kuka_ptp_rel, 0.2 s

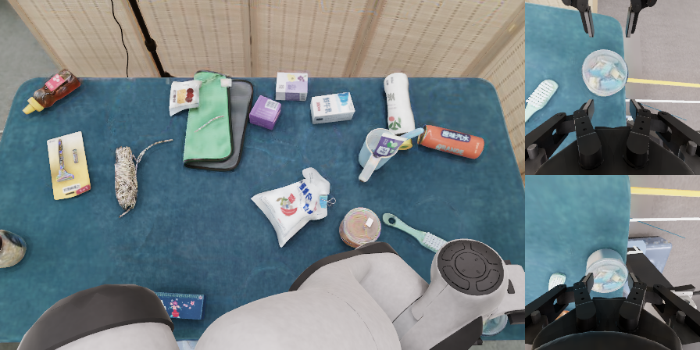R joints -6 5 -48 -141 10 122 -15, 229 -549 124, -15 35 -92, -99 2 17, 55. L joints -43 34 -27 -110 -12 159 -10, 227 -414 121, -15 -41 -90, -99 1 17, 55. Camera 233 -33 834, 37 0 -93, -1 -100 0

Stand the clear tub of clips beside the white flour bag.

R: PTP_REL {A1 -0.93, A2 5.10, A3 0.85, A4 1.02, A5 4.27, A6 1.75, A7 -3.77}
L: PTP_REL {A1 -0.64, A2 2.96, A3 0.38, A4 1.31, A5 1.04, A6 1.58, A7 0.20}
